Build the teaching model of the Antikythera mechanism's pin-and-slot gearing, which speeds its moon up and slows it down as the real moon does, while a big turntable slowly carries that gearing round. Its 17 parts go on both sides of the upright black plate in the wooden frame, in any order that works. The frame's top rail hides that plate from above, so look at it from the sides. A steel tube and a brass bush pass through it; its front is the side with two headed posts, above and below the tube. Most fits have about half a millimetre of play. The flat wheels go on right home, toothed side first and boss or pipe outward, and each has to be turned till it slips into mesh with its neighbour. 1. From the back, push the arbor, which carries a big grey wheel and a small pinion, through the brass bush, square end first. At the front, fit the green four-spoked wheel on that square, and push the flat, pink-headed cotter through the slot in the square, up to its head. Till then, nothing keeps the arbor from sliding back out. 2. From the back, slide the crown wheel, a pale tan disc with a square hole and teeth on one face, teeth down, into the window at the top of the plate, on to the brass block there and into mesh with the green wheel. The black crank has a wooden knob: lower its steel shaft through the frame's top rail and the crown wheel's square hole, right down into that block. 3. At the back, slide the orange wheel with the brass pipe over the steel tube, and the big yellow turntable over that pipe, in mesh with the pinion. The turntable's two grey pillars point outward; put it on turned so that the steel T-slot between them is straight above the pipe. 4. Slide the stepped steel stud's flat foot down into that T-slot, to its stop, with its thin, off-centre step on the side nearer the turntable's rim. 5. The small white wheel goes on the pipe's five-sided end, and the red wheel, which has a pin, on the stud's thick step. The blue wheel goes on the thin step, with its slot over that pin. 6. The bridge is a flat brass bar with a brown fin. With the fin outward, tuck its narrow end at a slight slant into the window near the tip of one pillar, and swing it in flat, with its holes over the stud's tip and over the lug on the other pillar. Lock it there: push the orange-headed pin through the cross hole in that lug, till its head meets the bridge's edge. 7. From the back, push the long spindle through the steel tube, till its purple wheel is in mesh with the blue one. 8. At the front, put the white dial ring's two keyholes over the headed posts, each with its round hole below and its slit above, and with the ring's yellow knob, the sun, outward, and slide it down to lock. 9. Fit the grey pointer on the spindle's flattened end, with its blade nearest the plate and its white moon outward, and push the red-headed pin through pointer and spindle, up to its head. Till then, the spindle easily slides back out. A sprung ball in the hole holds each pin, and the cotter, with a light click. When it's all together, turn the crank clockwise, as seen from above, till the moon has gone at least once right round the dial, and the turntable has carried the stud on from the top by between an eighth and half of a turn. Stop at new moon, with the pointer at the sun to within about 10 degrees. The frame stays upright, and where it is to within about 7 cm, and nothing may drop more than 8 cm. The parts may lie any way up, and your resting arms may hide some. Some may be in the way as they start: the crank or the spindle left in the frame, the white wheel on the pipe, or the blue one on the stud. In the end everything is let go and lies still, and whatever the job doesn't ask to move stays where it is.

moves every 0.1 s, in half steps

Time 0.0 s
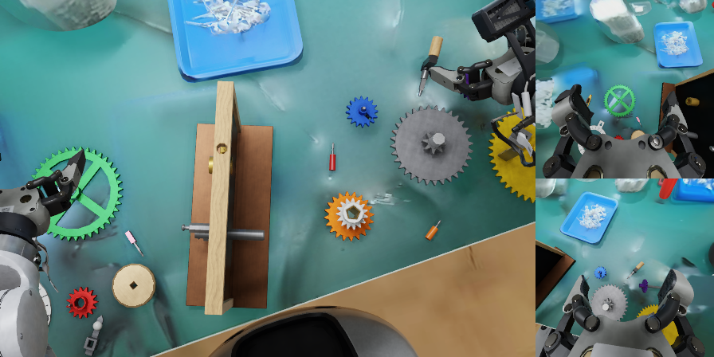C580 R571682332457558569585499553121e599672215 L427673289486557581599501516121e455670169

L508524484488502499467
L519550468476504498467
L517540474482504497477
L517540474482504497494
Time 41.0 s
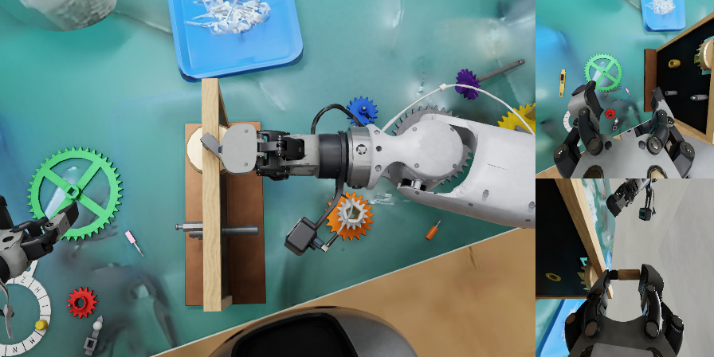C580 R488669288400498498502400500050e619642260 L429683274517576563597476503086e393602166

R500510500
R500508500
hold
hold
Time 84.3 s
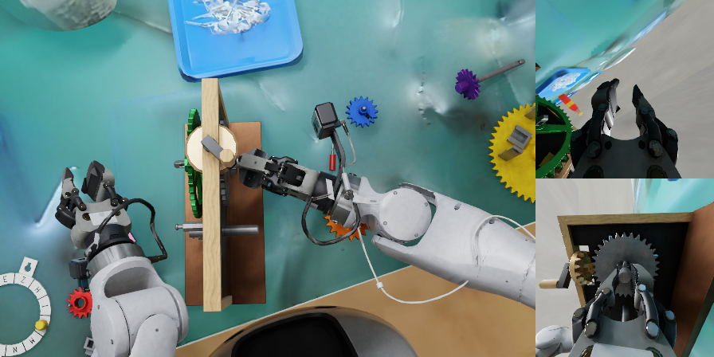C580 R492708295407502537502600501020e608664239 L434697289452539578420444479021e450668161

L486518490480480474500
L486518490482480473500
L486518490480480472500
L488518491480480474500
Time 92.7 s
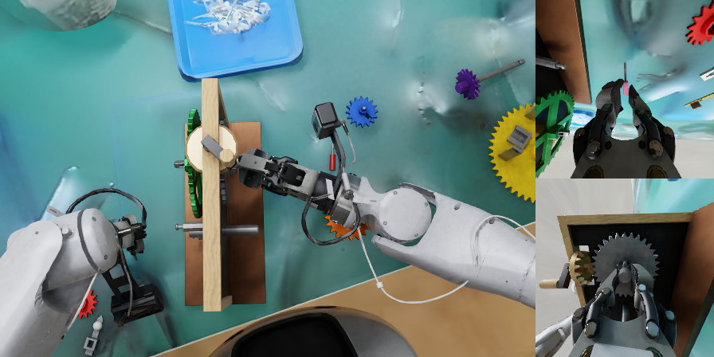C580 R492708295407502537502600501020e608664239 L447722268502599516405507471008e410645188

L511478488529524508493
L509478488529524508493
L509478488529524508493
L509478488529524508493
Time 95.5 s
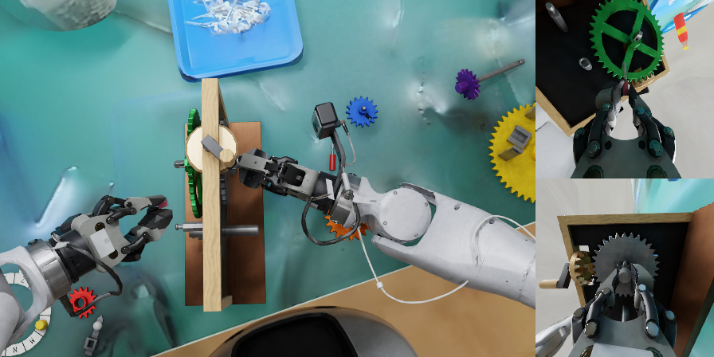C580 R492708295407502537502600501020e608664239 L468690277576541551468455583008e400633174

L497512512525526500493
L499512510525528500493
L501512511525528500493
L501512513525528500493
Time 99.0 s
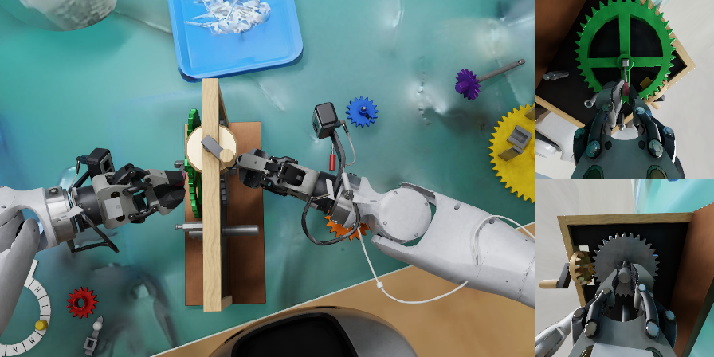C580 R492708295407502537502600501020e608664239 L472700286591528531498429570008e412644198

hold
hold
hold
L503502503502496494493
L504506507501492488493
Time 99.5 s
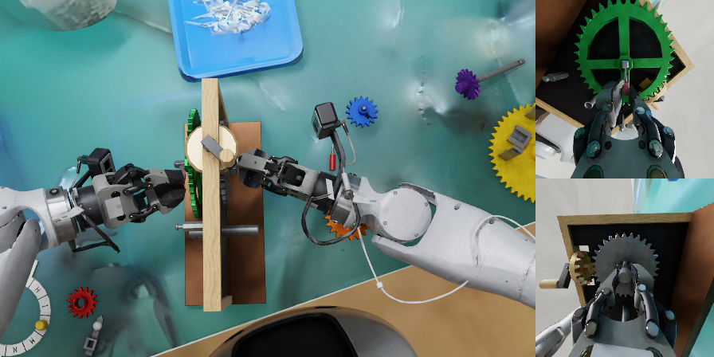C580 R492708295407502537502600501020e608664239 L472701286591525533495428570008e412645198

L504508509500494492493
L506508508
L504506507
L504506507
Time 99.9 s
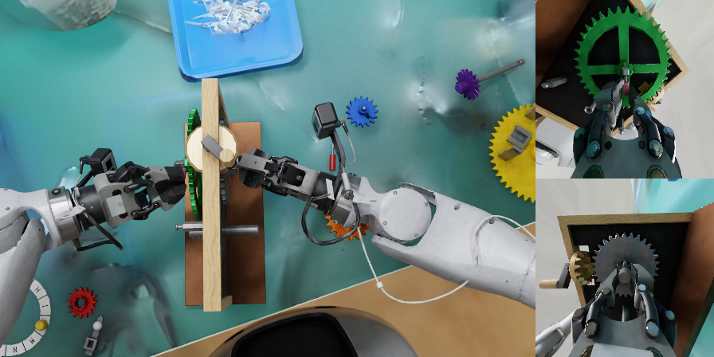C580 R492708295407502537502600501020e608664239 L472702288591523535492429570008e414646199

L504506507
L504506507
L505504503
L505502503
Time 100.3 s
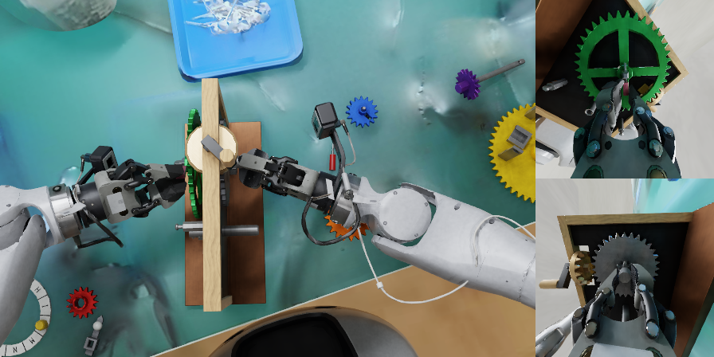C580 R492708295407502537502600501020e608664239 L472703289591523534492429570008e415647201

L505502503
L505502503
L506502502
L506502502
L505502503
L505502503
L506502502
L506502502
L505502503
L505502503
L506502502
L505502503499496502507
L507504504499494504500
L505504503501500498500
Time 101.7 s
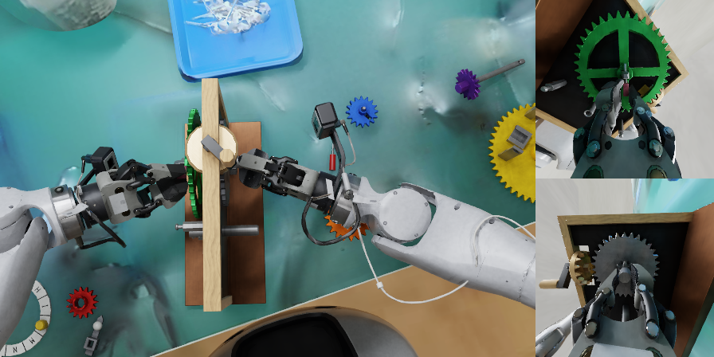C580 R492708295407501537502600501020e608664239 L472703289591523535491429570008e415647200

L499502502502508492500
L499502502501504498500
L501502502499496504500
hold
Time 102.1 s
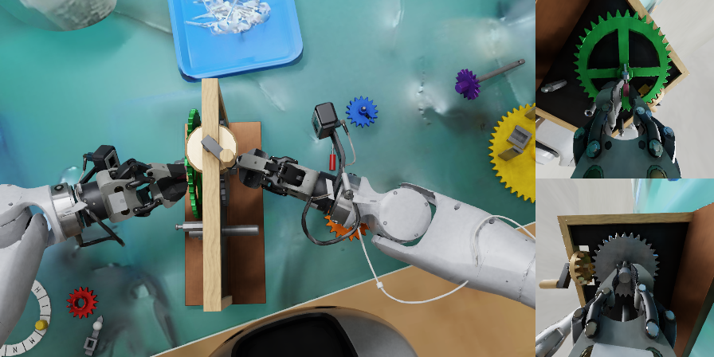C580 R492708295407501537502600501020e608664239 L472703289591522534492428569008e416647201

hold
hold
hold
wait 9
R498502499500500500514 L499502502500500500514
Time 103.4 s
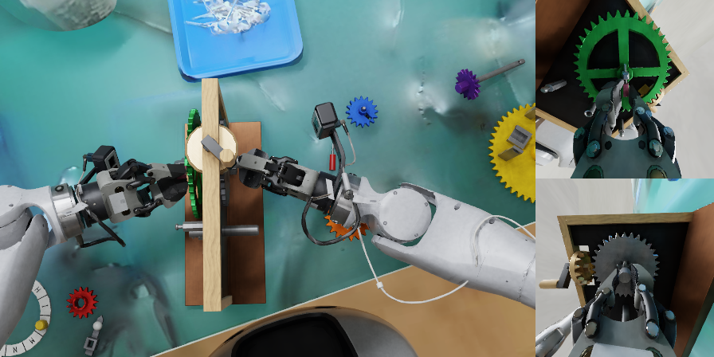C580 R492708295407501537502600501020e608664239 L472703289591522534492428569008e416647201

R500502500500500500509 L500500500500500500509
R500502500500500500505 L500500500500500500506
hold
R526504494 L472498495
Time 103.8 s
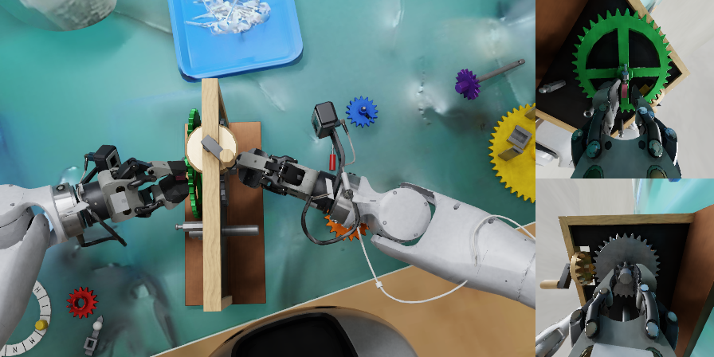C580 R492707296407500537501600501029e609664239 L472703289592522534492428569018e415647201

R553504489 L449496491
R571512483500492484500 L436498491
R572514479503486472500 L440496493
R560510483507482467500 L464498497
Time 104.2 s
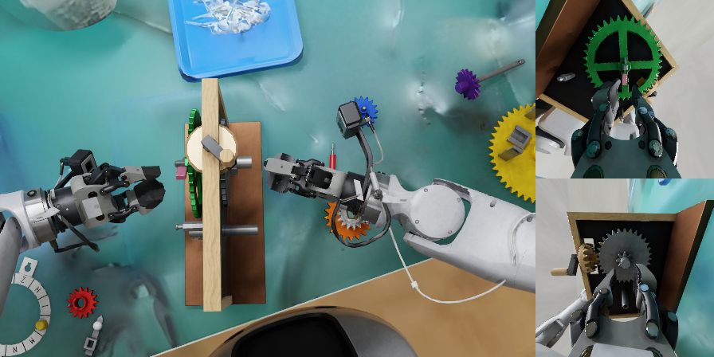C580 R503708293406511531512599503029e619657240 L463702287592522534492429569018e414645201

R546512483507480465500 L482500499
R535508484507480465516 L496500501
R533508486507482465516
R531508485507480465511e529466510
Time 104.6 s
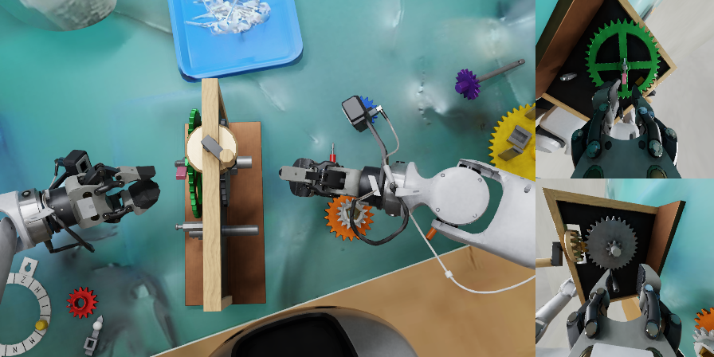C580 R510709290407533519535593512043e626649243 L462702287591522534492429569018e413645201

R531508485507480465500e523470508
R531504492509482467500
R532504490509482467500
R532506490507482465500
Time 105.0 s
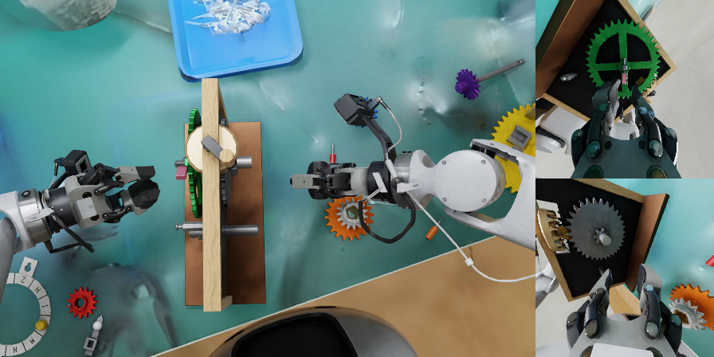C580 R515710288416553510554581522044e630644246 L462702287591522534492429569018e413645201

R530508487507480465500
R528506489507480467500
R530506487507482467500
R530504487507482465500
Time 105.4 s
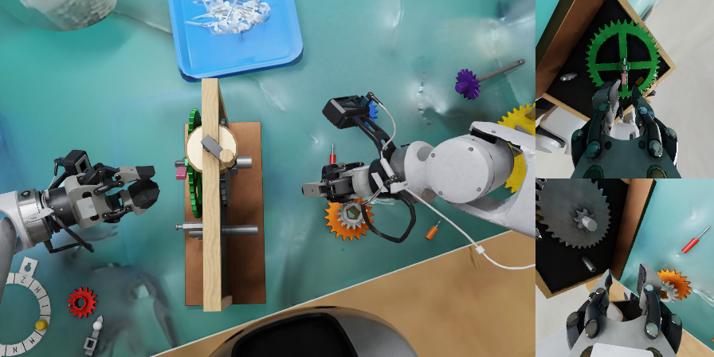C580 R521711285431572502568565535044e630640250 L462702287591522534492428569018e413645201

R530504487507480465500
R528504489509480467500
R526506488509482467500
R524506486507482467500
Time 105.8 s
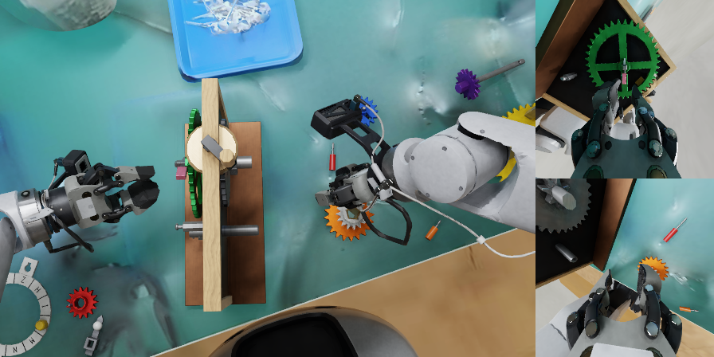C580 R527712283450587498576544548044e628637254 L461702287591522534492428569018e413645201

R524504486507480467500
R526504488507480467500
R526504488507482467500
R524504488507482467500e468504527
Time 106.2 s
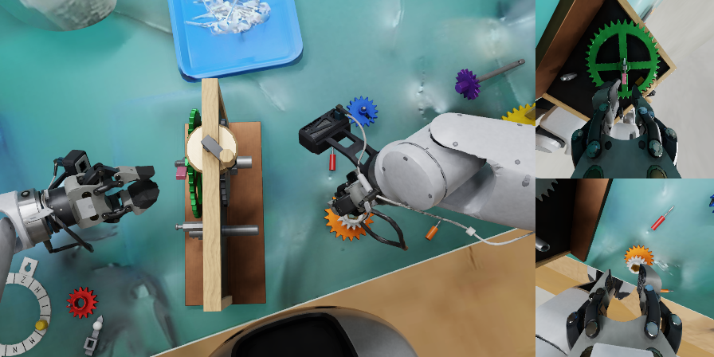C580 R533713281473596498577523560044e623636260 L461702287591522534492428569018e413645201

R524504486507480467500e466502528
R523510483507480467500
R522514485506482469500
R513510491503490480500
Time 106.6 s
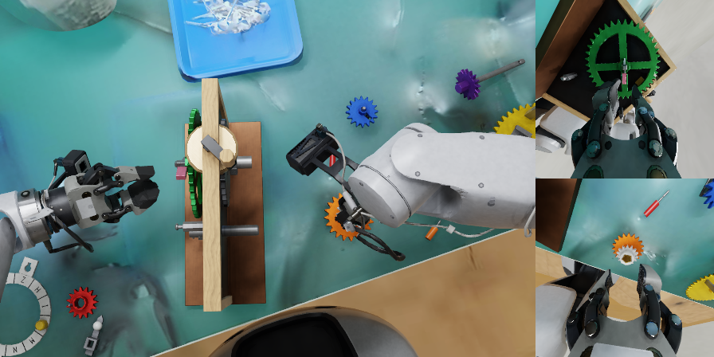C580 R537714278494600500571504570044e616636266 L461702287591522534492428569018e413645201

R507514498500496492500 Le495492505
R506518500e493490511 Le495492505
R509520498499500496500e493488513 L501504498
R509518498
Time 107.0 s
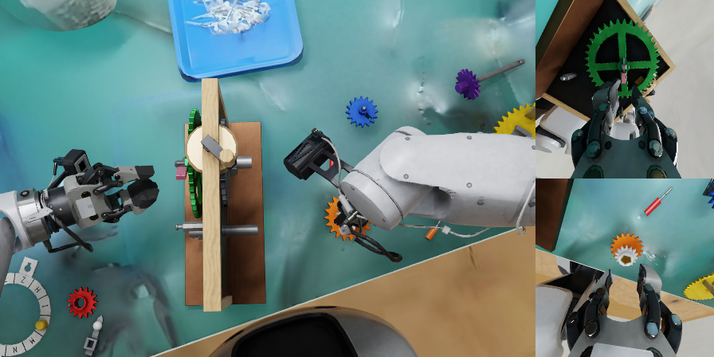C580 R537716278497600501570502571044e614635268 L461702287591522534492428569018e413644201

R506516500501500496500
R507518496
R507520496499500496500
R507516496e494496507
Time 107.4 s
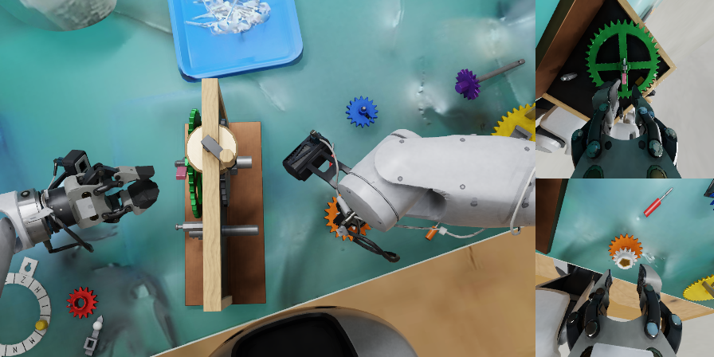C580 R537719278498600501569501572044e613635268 L461702287591522534492428569018e413644201

R505508495e497494505
R506504500
R504504499
R505504497
R507504498
R507504498
R507504498
R507504498
R507504498
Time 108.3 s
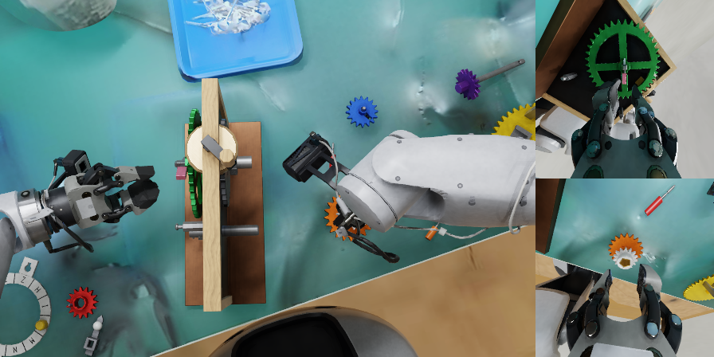C580 R538719278499600501570500572044e613635269 L461702287591522534492428569018e413644201

R504504499
R502504499
hold
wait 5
R501512498
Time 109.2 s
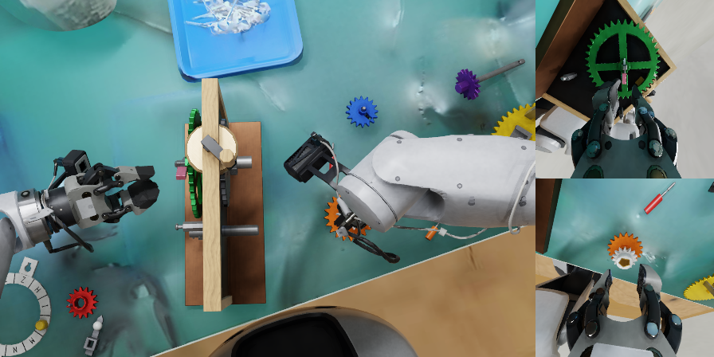C580 R538720278499600501570500572044e613635269 L461702287591522534492428569018e413644201

R501522498
R501524498
R500516500
R500512500
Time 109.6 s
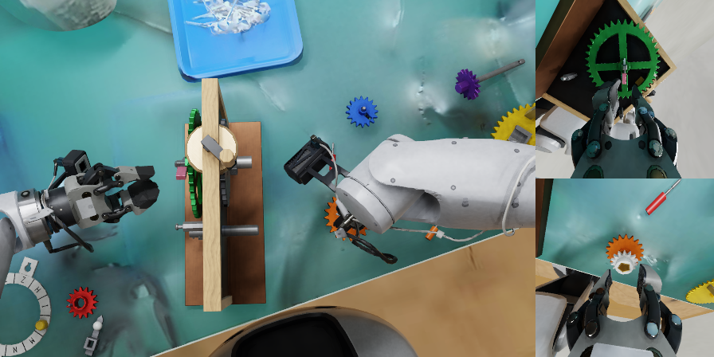C580 R538724278499600501570500572044e612636268 L461702287591522534492428569018e413644201

R500512500
R501514498
R498514499
R498512499
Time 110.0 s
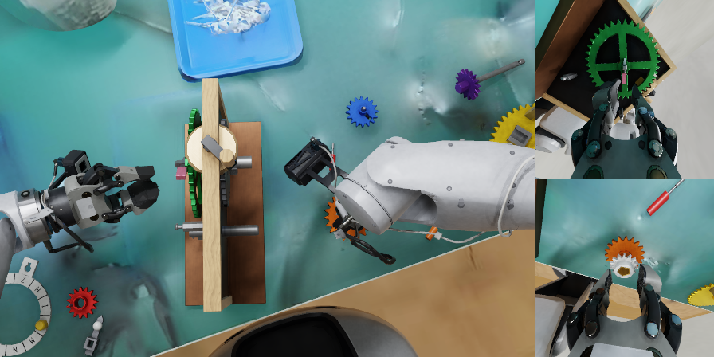C580 R538726278499600501570500572044e612637268 L461702287591522534492428569018e413644201

R498510499
R500508500
R500504500500500500460
R500500500500500500460
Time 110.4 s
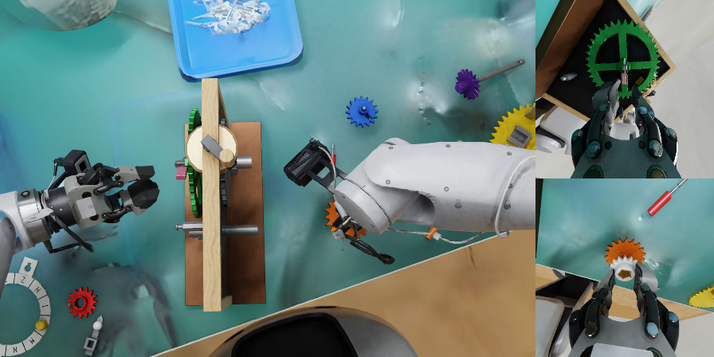C580 R538727278499600501570500572032e611638268 L461702287591522534492428569018e413644201

R500500500500500500468
R500500500500500500469
R500500500500500500469
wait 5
R500488500
R500476500
R499466502
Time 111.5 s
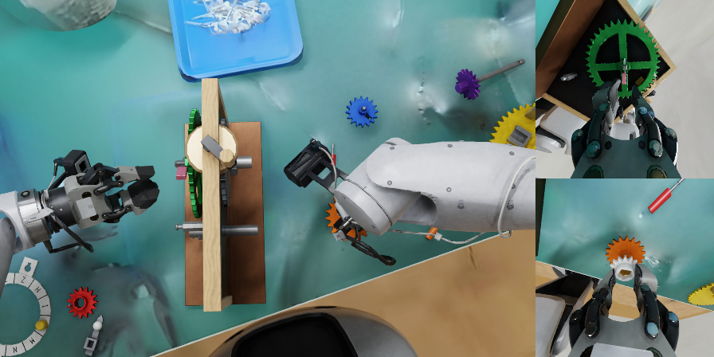C580 R539725277500600500570500572032e612637268 L461702287591522534492428569018e413644201

R497462505
R507468514501498502490
R519476524504496501490
R540494537504494499490
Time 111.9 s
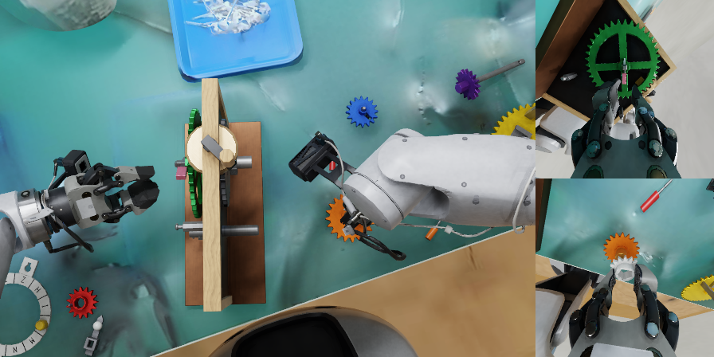C580 R541720280499600501568500574032e615634268 L461702287591522534492428569018e413644201

R550508546504492499490
R549512542505496497490
R549514542505494497490
R552516547502492499490
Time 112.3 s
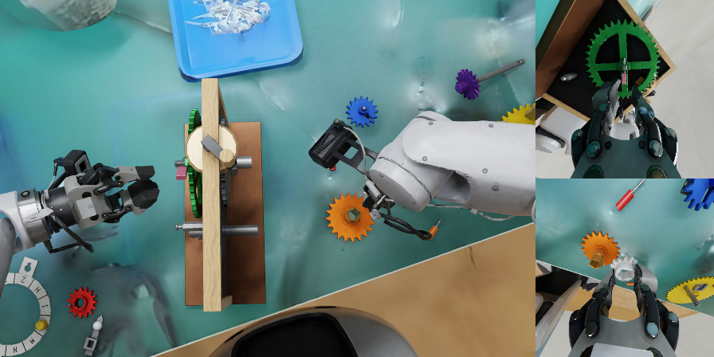C580 R550723288500600503563497578032e619632266 L461702287591522534492428569018e413644201

R552514545503494497490
R540524535
R527532524502496499490
R525534517
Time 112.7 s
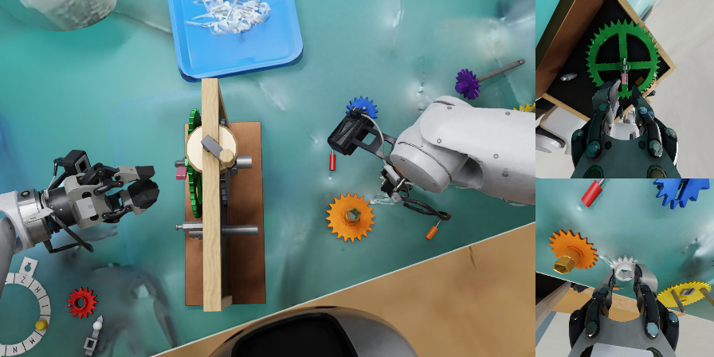C580 R557728294501600505561495579032e621631265 L461702287591522534492428569018e413644201

R514520508
R505518503
R498520499
R499522498
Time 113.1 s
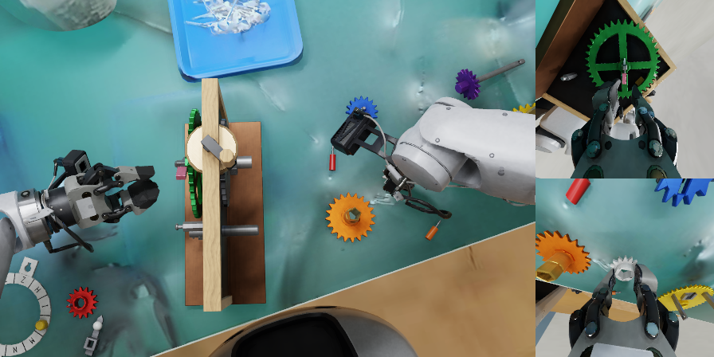C580 R558732295502600505561495579032e620632265 L461702287591522534492428569018e413644201

R499518498
R500510500
R500510500
R500512500
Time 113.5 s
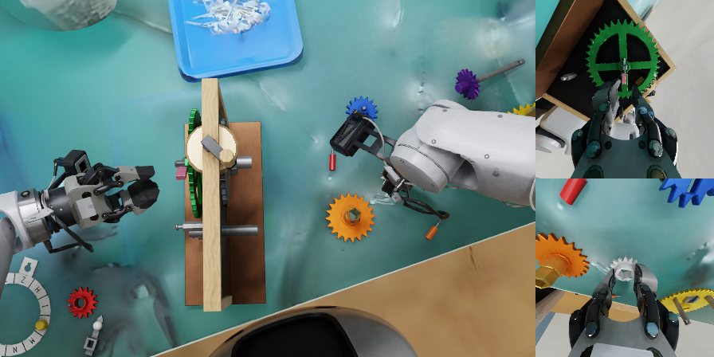C580 R558735295502600505561495579032e620633265 L461702287591522534492428569018e413644201

R499512498
R499510498
R498510499
R500506500
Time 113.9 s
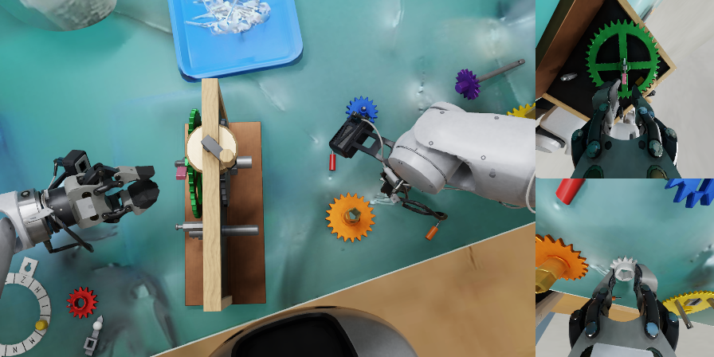C580 R558736295502600505560495580032e619634265 L461702287591522534492428569018e413644201

R500506500
R500504500
R500504500
R500504500
R500504500
R500504500
R500504500
R500504500
R500504500
R500504500
R500504500
R500504500
R500504500500500500514
R500502500500500500510
R500502500500500500508
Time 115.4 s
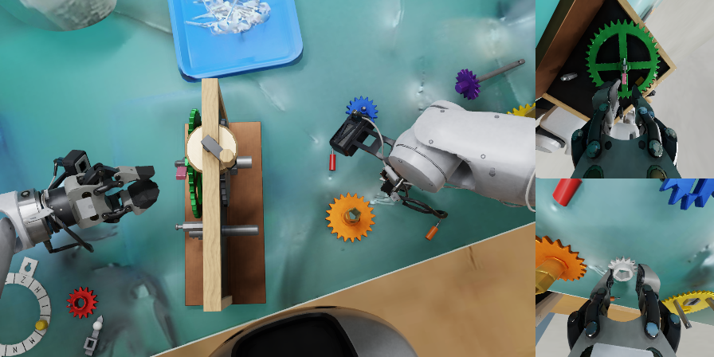C580 R559736295502600505561495579040e619634265 L461702287591522534492428569018e413644201

R499504496
R499482496
R497460495
R482438483502496507500
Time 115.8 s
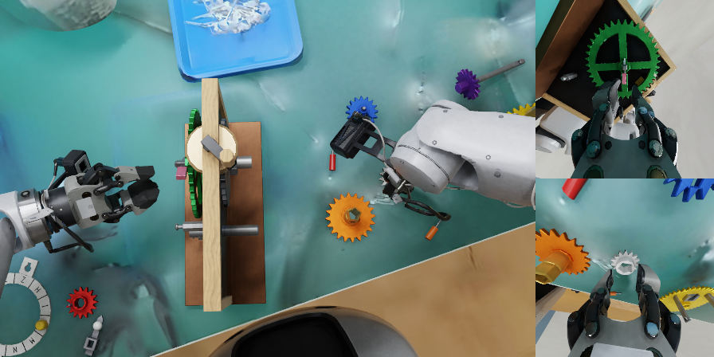C580 R558732293502600505560495580040e621632265 L461702287591522534492428569018e413644201

R466430472507492514500
R455450457510490517500
R452470454511488520500
R454486447508488519500
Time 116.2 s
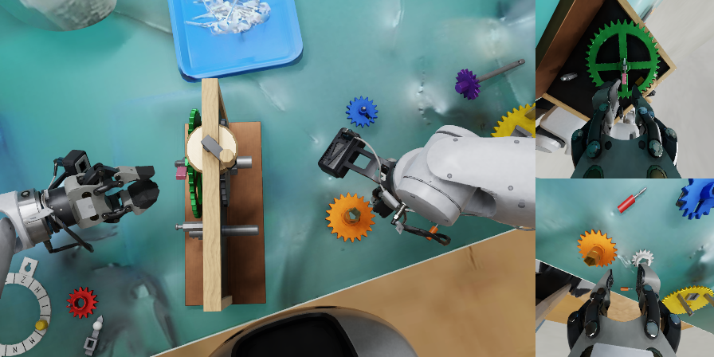C580 R549723286489599511554497584040e625630262 L461702287591522534492428569018e413644201

R462494449504490516500
R467498458505492514500
R474500466503494511500e507516483
R479502472502496509500e506516485
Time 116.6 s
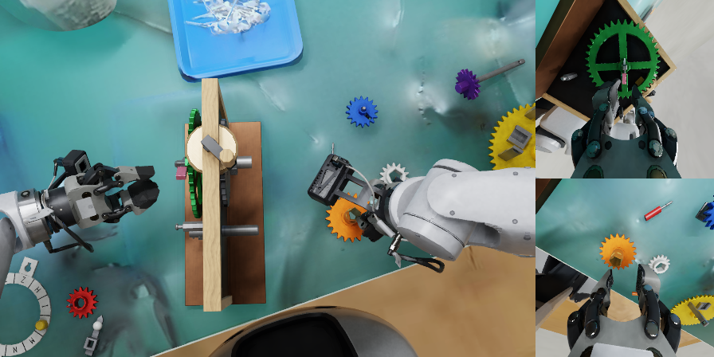C580 R543723278480597514550498586040e627631260 L461702287591522534492428569018e413644201

R483500479502496507500
R488506491
R493512496
R496514499
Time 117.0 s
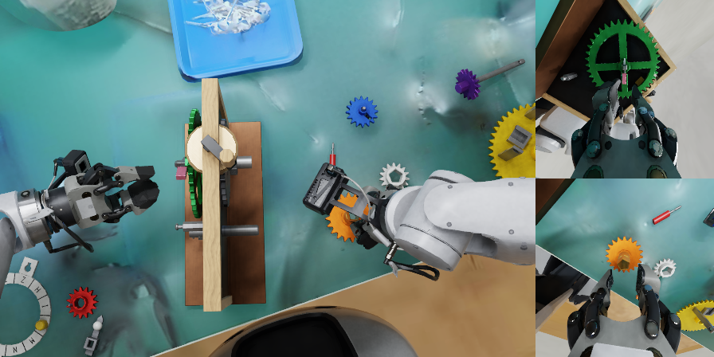C580 R541724277477596514549499587040e626633259 L461702287591522534492428569018e413644201

R496514501
R496512501
R496512501
R496510499
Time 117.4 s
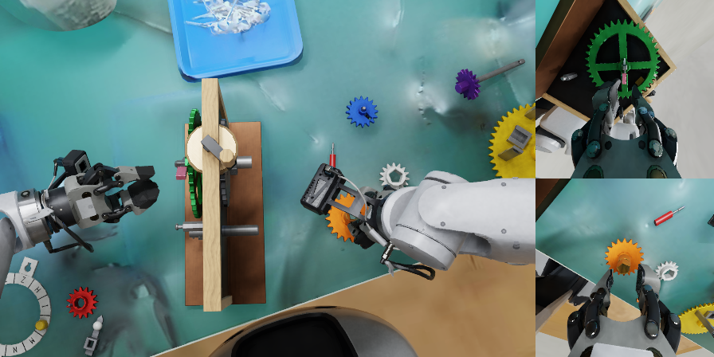C580 R540727277477596514549498587040e625634259 L461702287591522534492428569018e413644201

R498506499
hold
hold
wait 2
R496512501
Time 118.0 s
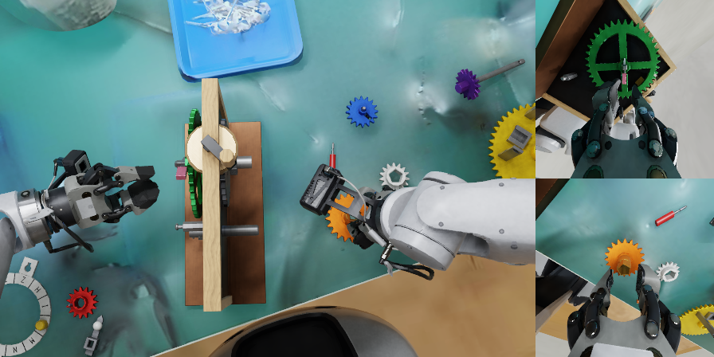C580 R540728277477596514549499587040e625635260 L461702287591522534492428569018e413644201

R493522502
R493526502
R496516501
R498512499
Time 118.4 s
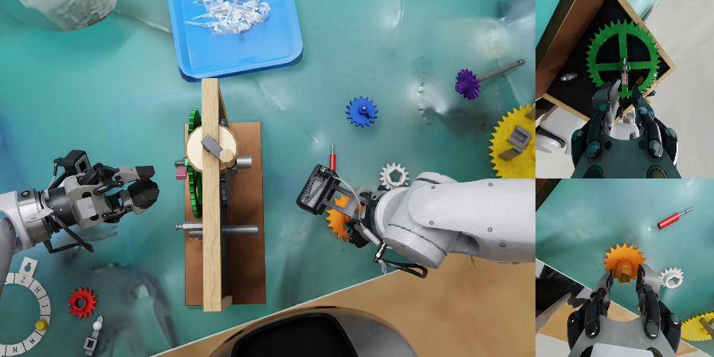C580 R539731278477596514549499587040e623637260 L461702287591522534492428569018e413644201

R498512501
R498514501
R496512501
R496512499499500502500
